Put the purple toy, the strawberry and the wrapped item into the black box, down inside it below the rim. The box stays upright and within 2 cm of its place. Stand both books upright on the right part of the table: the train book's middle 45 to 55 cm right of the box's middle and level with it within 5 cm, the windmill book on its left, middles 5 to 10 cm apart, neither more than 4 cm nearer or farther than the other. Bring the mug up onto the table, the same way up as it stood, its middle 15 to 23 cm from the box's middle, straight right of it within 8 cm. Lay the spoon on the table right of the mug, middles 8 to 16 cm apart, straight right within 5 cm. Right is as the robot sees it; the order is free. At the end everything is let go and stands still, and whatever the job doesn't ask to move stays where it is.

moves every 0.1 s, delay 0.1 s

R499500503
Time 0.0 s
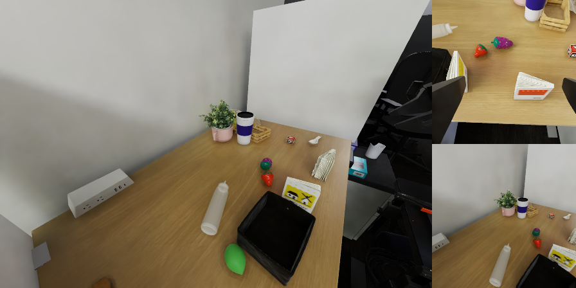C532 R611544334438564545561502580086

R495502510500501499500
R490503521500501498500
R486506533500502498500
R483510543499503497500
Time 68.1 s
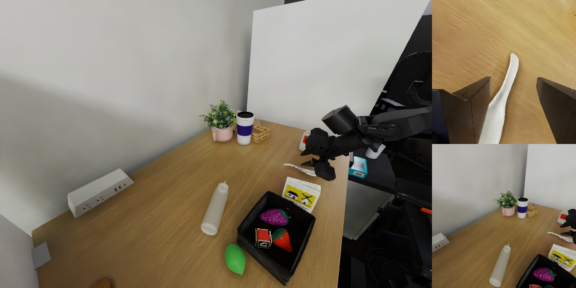C532 R582596362458577548526459588040

hold
R498499498499501501500
R492496490496502502500
R485491482492503503500
R480486472489505503500
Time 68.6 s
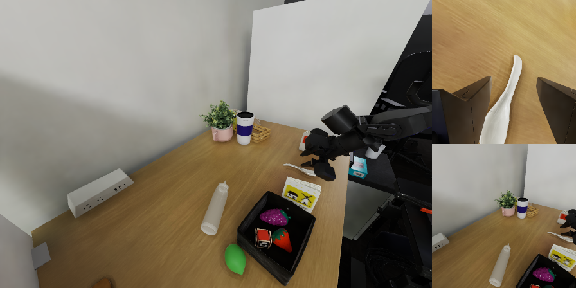C532 R581595360459578546528463588040

R478484464486507503500
R478481457484509503500
R480478454484510502500
R484477450484511501500
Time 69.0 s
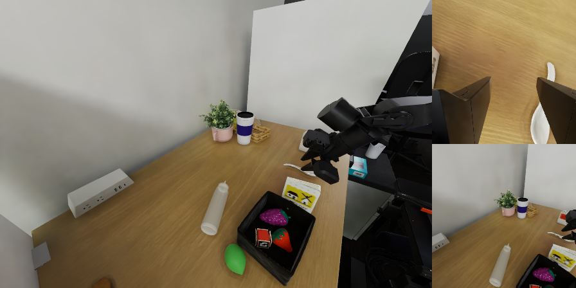C532 R574590347460584537537478590040

R489477451485511500500
R494479455487510500500
R497482461489509499500
R499486470492507499500
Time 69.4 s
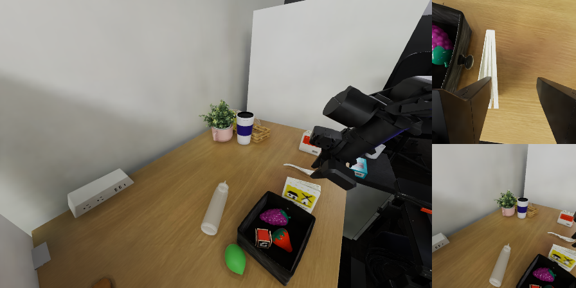C532 R570580328466591525551495586040

R500491482495504499500
R501497494
hold
hold
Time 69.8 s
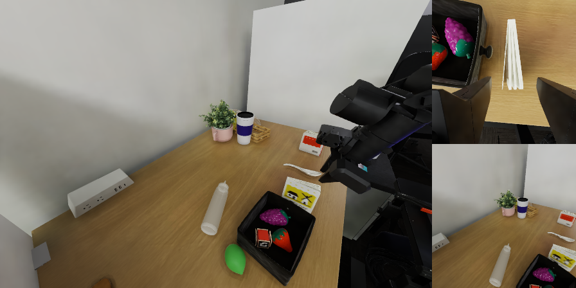C532 R570576320469593521557501582040

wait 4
R497504502
R495510503500499500500
R494513505500498500500
R494514505
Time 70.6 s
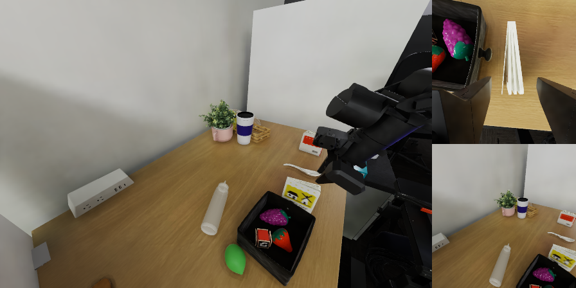C532 R569579321469593521556500583040

R494513505500498500500
R494514504500498500500
R495512503
R496511504
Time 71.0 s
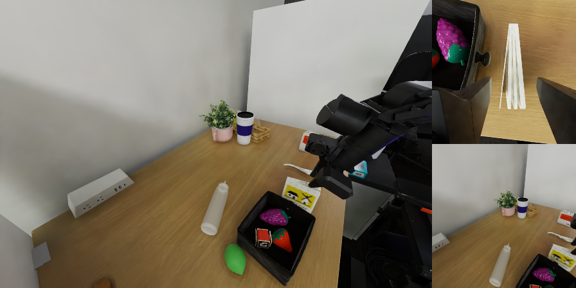C532 R566584322468593520554500584040

R496512503
R496515503
R495515503
R495514503
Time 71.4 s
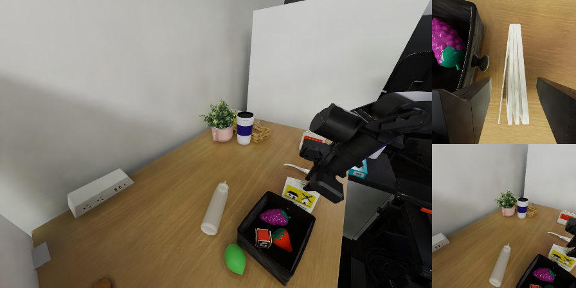C532 R564589324468593520554501584040

R496513503500499500500
R497510502
R498508502
R498507502
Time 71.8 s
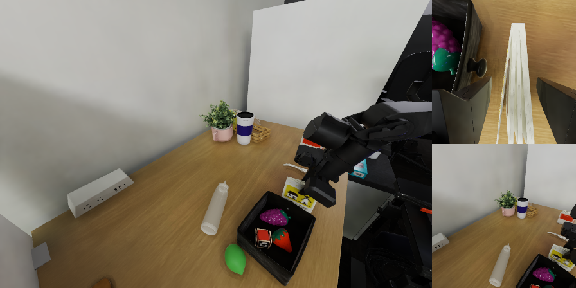C532 R563593325468593520553500585040

R499504501500500500494
R500502500500500500494
R500500500500500500488
R500500500500500500488
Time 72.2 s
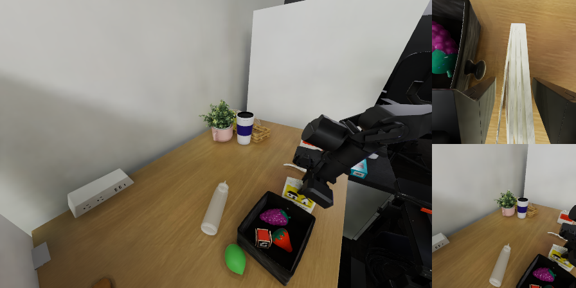C532 R563595325468593520553500585032

R500500500500500500488
R500501500500500500489
R500500500500500500494
R500500500500500500491
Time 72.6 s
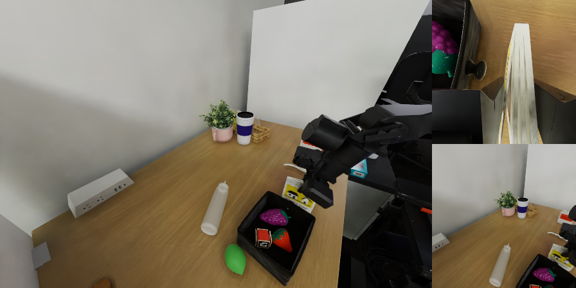C532 R563595325468593519553501585017

R500500500500500500494
R500500500500500500494
R500494500500500500504
R501488500
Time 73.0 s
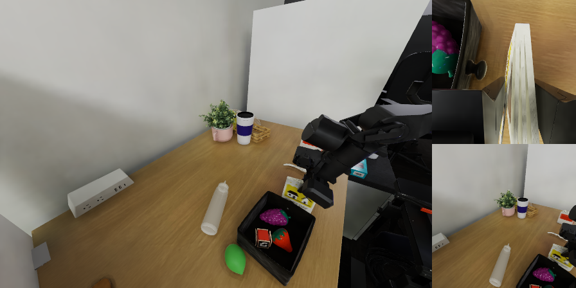C532 R562595325468593519553501585016

R500484500
R500484500
R500484500
R500484500
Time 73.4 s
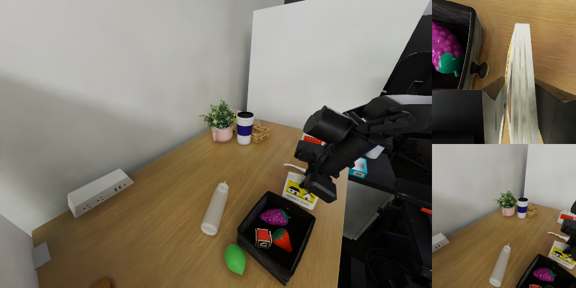C532 R562590325468593519553501585016

R501489500
R501495500
hold
hold
